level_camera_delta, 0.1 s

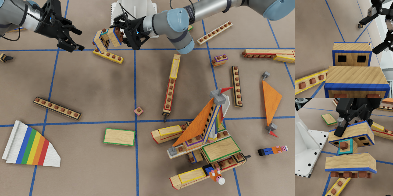R -242 632 538, 67 73 16, 25 -1 -97, 82. L -107 640 590, -78 56 28, -44 -81 39, 64. Camera 816, 4 91 41, 100 -5 0

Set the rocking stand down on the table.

R500500500500500500499 L493509499517492492460
